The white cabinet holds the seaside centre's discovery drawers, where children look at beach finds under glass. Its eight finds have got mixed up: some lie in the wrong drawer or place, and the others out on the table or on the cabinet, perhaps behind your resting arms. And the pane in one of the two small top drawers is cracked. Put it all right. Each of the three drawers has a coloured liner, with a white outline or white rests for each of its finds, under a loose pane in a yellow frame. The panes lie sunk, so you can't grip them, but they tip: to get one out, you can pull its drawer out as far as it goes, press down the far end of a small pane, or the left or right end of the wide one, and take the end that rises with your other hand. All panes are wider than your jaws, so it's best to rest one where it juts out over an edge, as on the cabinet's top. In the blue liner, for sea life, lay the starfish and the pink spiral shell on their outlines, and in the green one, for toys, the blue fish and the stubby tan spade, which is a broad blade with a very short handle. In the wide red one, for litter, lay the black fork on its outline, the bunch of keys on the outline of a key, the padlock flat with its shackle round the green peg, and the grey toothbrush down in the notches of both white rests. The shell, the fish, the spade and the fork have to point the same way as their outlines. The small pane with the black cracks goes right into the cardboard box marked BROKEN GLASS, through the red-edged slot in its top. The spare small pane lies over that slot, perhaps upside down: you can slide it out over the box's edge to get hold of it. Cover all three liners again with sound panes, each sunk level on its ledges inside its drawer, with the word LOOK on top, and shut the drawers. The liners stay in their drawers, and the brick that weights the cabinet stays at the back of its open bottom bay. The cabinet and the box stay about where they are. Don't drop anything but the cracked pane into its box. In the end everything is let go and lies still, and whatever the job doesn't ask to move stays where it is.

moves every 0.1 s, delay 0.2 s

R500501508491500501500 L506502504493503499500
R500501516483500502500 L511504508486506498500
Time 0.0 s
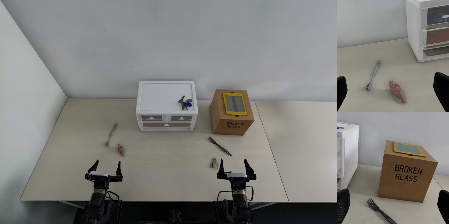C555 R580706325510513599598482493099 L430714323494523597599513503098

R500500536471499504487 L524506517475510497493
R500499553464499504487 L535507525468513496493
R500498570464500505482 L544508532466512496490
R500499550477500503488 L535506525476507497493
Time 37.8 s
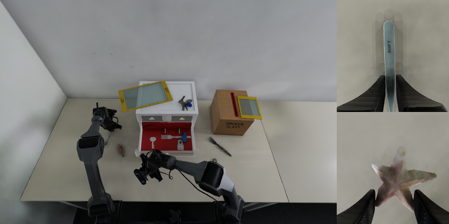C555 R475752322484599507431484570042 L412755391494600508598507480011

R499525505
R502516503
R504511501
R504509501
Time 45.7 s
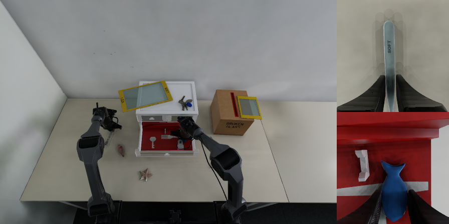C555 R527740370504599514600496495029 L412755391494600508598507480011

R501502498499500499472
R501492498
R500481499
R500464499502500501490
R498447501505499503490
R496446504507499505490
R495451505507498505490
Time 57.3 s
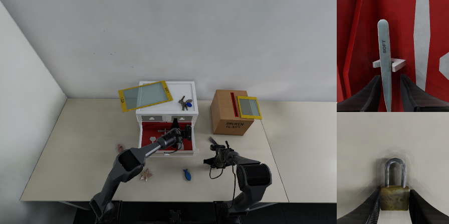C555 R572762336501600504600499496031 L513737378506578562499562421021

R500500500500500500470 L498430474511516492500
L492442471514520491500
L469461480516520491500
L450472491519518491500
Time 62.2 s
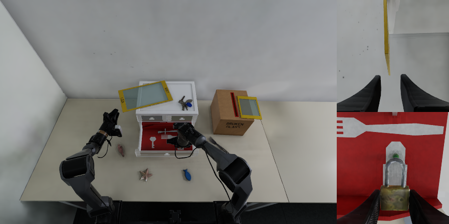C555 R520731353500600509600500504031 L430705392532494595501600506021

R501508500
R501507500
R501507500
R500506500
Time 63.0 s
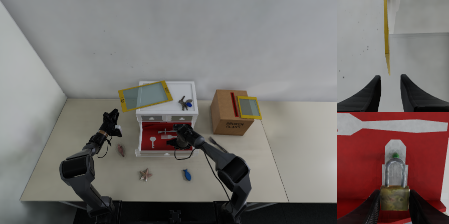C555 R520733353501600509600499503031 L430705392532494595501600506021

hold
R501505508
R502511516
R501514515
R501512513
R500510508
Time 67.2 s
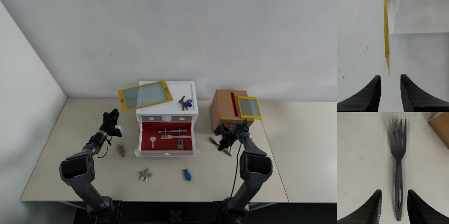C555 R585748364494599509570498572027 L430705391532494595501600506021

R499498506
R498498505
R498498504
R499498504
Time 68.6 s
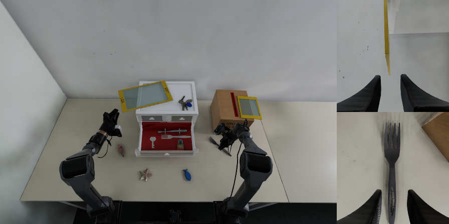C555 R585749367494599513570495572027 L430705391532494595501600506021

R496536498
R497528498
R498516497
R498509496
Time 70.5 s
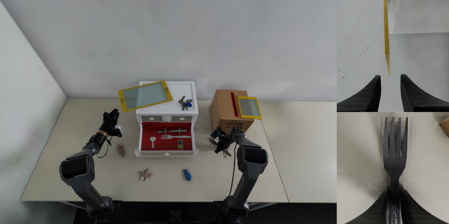C555 R583762367494599512569496572008 L430705391532494595501600506021

R500501499500500500493
R500501500500500500493
R501493500
R501484499
R500480499
R500476500
R501480502
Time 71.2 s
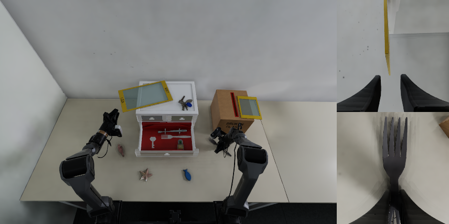C555 R583761366493599511569497572008 L430705391532494595501600506021

R502485504
R502488504
R502489504
R502490505
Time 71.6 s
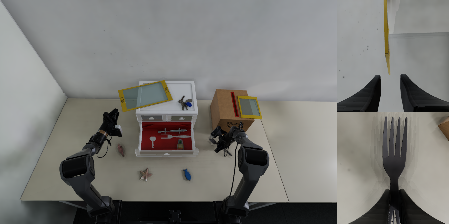C555 R583759366493599510569498572008 L430705391532494595501600506021

R502490505
R502491504
R501495502
R501498500
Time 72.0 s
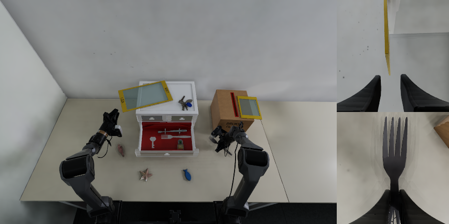C555 R583757367493599512569496572008 L430705391532494595501600506021

hold
hold
R496486500502498499493
R491472501505495498493
R483449501510492496493
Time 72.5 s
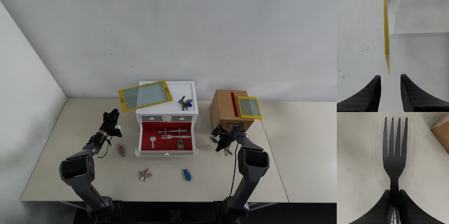C555 R583755367494599512569495572008 L430705391532494595501600506021

R476433501513489494493
R463430501514484493493
R454434502513481493493
R438452503508476493493
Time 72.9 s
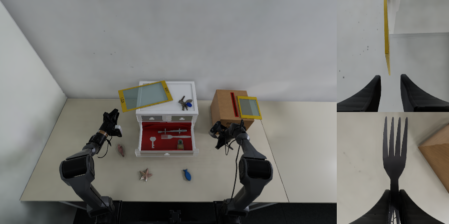C555 R576735368497597525559481578008 L430705391532494595501600506021

R427468504503474493493
R420486504499473493493
R417497504498474492493
R417505504497476492493
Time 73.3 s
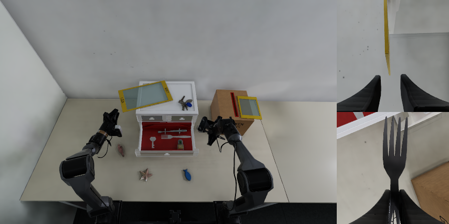C555 R553720370496595532532471590008 L430705391532494595501600506021

R417506504498478492493
R424506503500481493493
R431506503501484494493
R454520502501490495493
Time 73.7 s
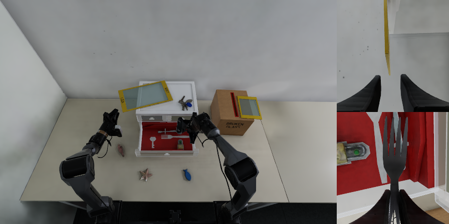C555 R525720372495595530504470595008 L430705391532494595501600506021

R473534502500494497493
R488544502500497498493
R495549503
R497541502
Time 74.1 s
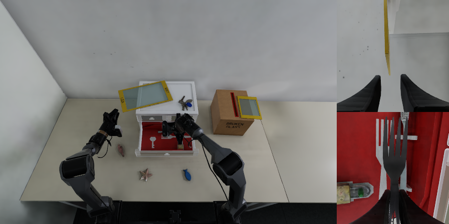C555 R514727372496595531494469595008 L430705391532494595501600506021

R497531501
R497519501
R497511500
R497509499
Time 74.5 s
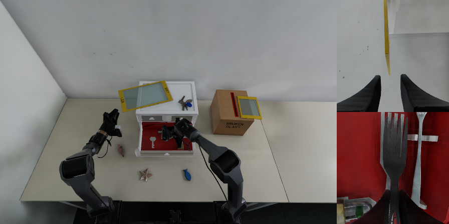C555 R514736373497595531494469595008 L430705391532494595501600506021

R498509499
R498509499499500500514
R498509499499500500513
R498507499499500500509
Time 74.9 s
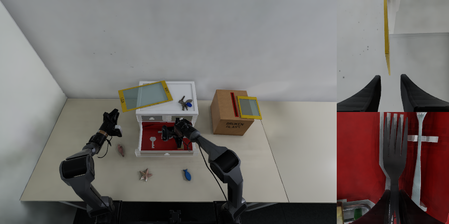C555 R513736373497595531494469595011 L430705391532494595501600506021

R499505499
R499502499
hold
hold
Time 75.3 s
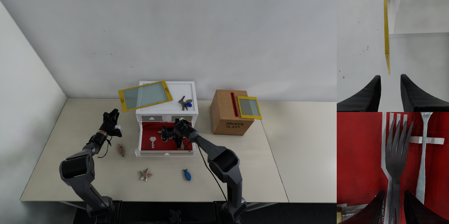C555 R513738373497595531494469595020 L430705391532494595501600506021

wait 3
R500490498
R501479496
R504456497500501501500
R506433500501502502500
R510421512503509511500
R515420521505515518500
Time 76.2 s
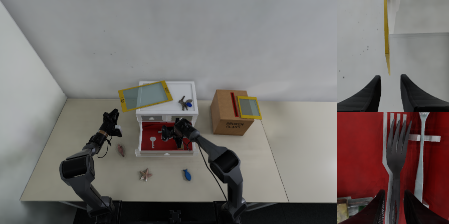C555 R513730372497595530495470595020 L430705391532494595501600506021

R520424529505519523500
R522426533506520525500
R520430537506520527505
R519433542506519527505
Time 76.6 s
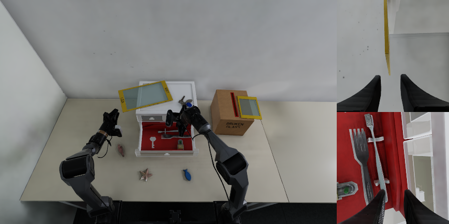C555 R517706381483591537519466592020 L430705391532494595501600506021

R515452545504515524500
R512472547502512520500
R508490537500508513500
R506497526499505509500
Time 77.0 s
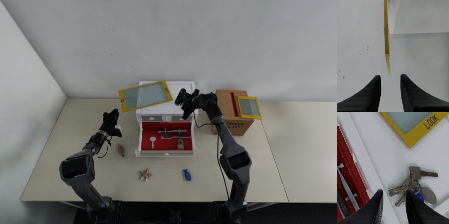C555 R522689397467581549546469583024 L430705391532494595501600506021

R503497512499502505500
R503495505500501503500
R503494501
R503494500
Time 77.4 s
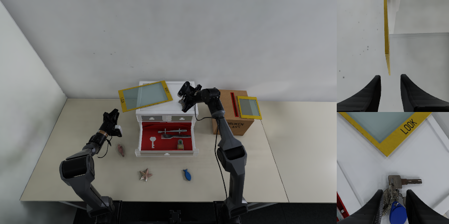C555 R523690404464579549551473582024 L430705391532494595501600506021

R504494500
R504494500
R503494500
R502495500
R501497499
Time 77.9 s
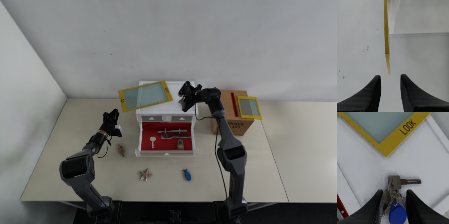C555 R524689404463579549552473581024 L430705391532494595501600506021

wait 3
R496509502498500499500
R491518504497501499500
R489528507496501499500
R488537510496501498500
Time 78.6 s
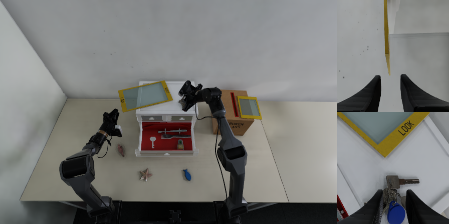C555 R524689404463579549553474581024 L430705391532494595501600506021

R489535510
R491530509
R493518506
R495510504
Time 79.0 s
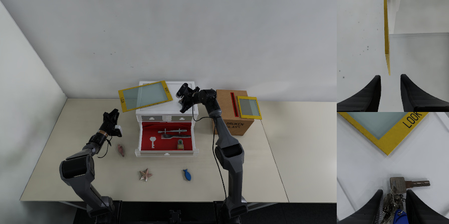C555 R521699406464581546553477581024 L430705391532494595501600506021

R496507502
R496507502
R496506501
R497506501
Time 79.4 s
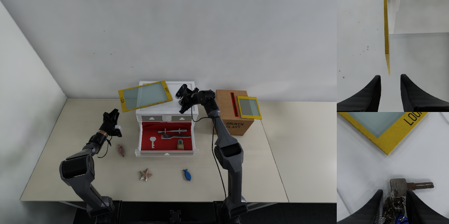C555 R521700407464581546554477581024 L430705391532494595501600506021

R497506501
R498505501
R499503501
hold
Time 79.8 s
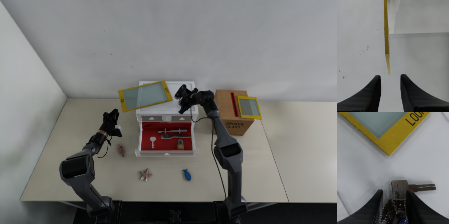C555 R520701407465581546553476581024 L430705391532494595501600506021

hold
hold
hold
R500499500501500500476
R500499500501500500476
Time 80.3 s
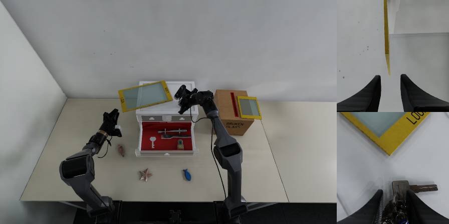C555 R520701407465582546553476582024 L430705391532494595501600506021

R500499500500500500490
R501503497498501500495
R500505496497500500500
R500506496497500500500
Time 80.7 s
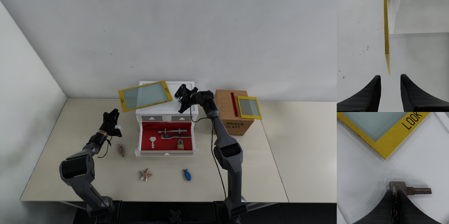C555 R520700409465580549553473581004 L430705391532494595501600506021

R500505496497500500497
R500496492497500500497
R500487489
R500476475
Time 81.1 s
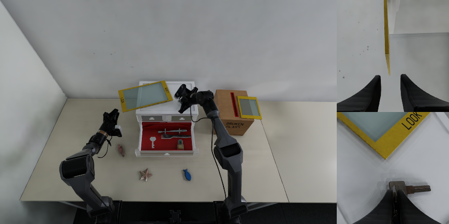C555 R520700408465580549553474581004 L430705391532494595501600506021

R500467463
R499469464
R498471474
R500473490506500501500
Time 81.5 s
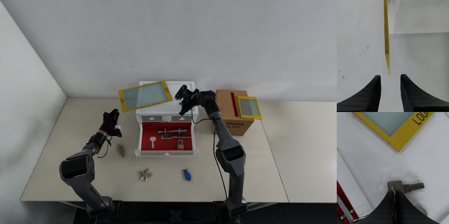C555 R520696397466584542553480583002 L430705391532494595501600506021

R501477499507500501499
R502481503507500501499
R501482504507500501499
R501482504507499501499
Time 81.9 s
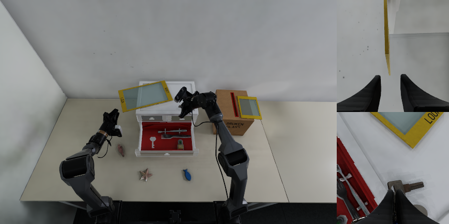C555 R520693394466584542553481582002 L430705391532494595501600506021

R501481504507499501499
R501482504507499501499
R500486505506500501499
R500490504504500500499
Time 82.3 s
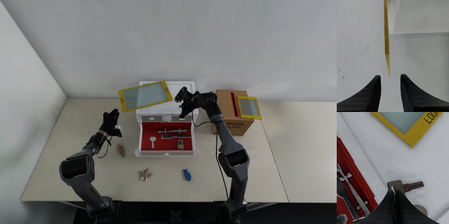C555 R520691394466583543553479582002 L430705391532494595501600506021

R500495503
hold
R500502500
R500503500
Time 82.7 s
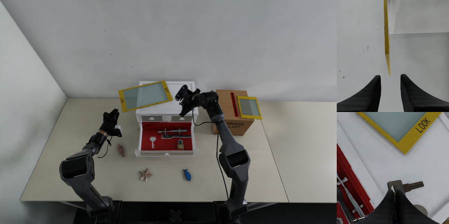C555 R520688395465581547553476581002 L430705391532494595501600506021

R500503500
R500503500
R500503499
R500503499
R500503500
R500503500
R500502500
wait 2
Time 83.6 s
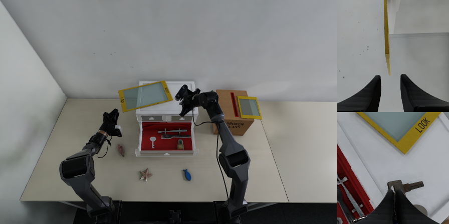C555 R520688395466582546553476581002 L430705391532494595501600506021

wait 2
R491500489500496500499
R482501478499492499499
R465502458499484497499
R452499443499478497499
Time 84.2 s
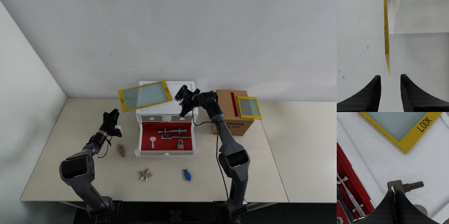C555 R518689393465583545551477583002 L430705391532494595501600506021

R444504437499474497499
R441511437498473497499
R440526448496473496499
R439538458495474495499
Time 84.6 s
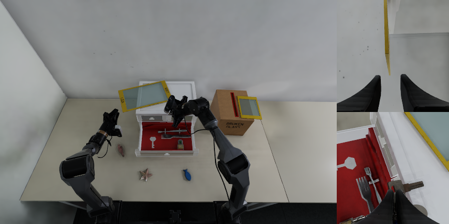C555 R501691375459585533526476594002 L430705391532494595501600506021

R443548470494477494499
R445554477494480494499
R463553486495486496499
R478550491496492498499
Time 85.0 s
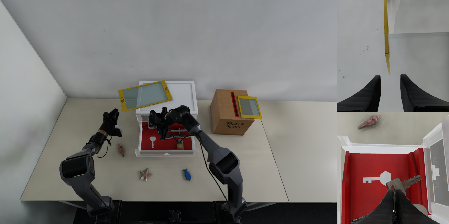C555 R481706364458589517498480598002 L430705391532494595501600506021

R490547496498496500499
R495548500
R497547500499500500499
R497545501
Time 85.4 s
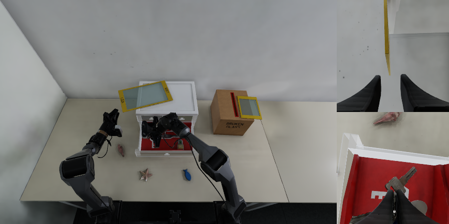C555 R477722361460591510489484598002 L430705391532494595501600506021

R498533500
R498523500
R501519497
R503517495497500498499
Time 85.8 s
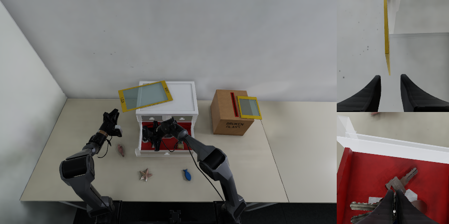C555 R475731362458590513490482598002 L430705391532494595501600506021

R504517494496500497499
R505517493496500497499
R505517493496500497521
R505517493496500497521
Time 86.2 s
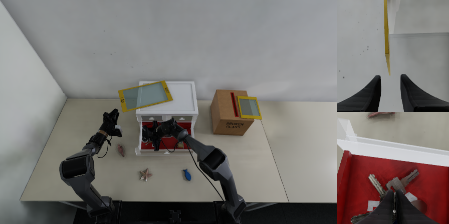C555 R475731363457589513490481598002 L430705391532494595501600506021

R503513495497500498513
hold
R498494501
R498494501
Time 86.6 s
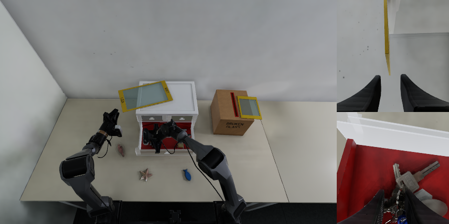C555 R477737361461591510490485598022 L430705391532494595501600506021

R498494500
R498495501
R499495501
R499495501
R499496501
R499497501
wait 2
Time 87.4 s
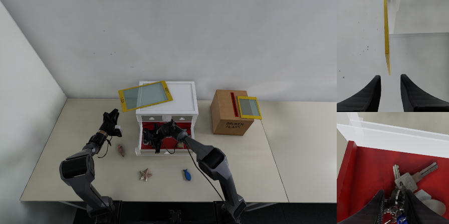C555 R477736361460591510490485598022 L430705391532494595501600506021

hold
R504486501
R508474502
R509451501500501501500
R509435500
R512443498498508499500
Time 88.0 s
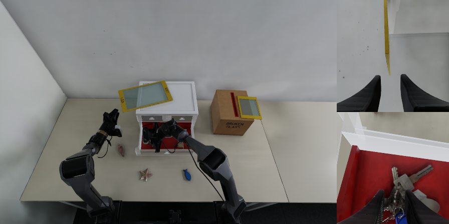C555 R476729360458590510488484598022 L430705391532494595501600506021

R514457496496514497500
R520483495492527495495
R524501495488537493495
R526512494487544493493
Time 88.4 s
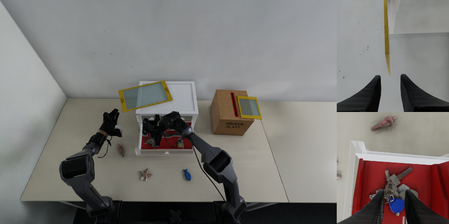C555 R479711361459590514502485599020 L430705391532494595501600506021

R528518493488547494495
R529520494490548495494
R528518496493549497500
R528517497496549499500
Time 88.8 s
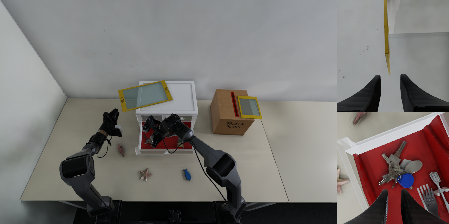C555 R487714358474595519549496587011 L430705391532494595501600506021

R528516497498549501500
R527522497501546502492
R525528498502544502492
R517536500502529501500
